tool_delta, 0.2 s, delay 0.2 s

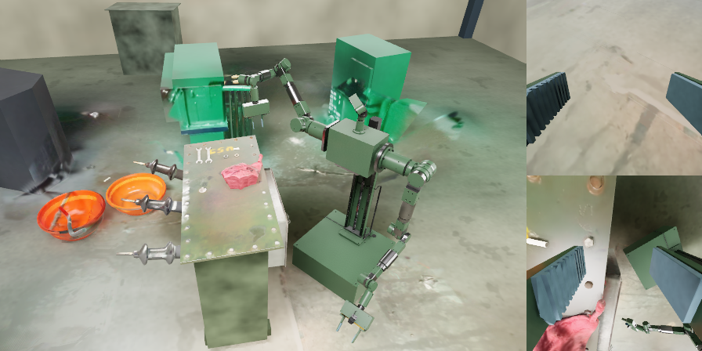R -34 1086 1986, 8 100 2, 96 -8 28, 55. L 420 1768 1037, -51 66 -56, -72 4 70, 86. Base. Head -43 36. Camera 1218, 0 59 81, 100 0 0

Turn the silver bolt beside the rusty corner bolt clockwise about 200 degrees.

R500500498500500500501 L500500500500500500500 B500500500 E500500
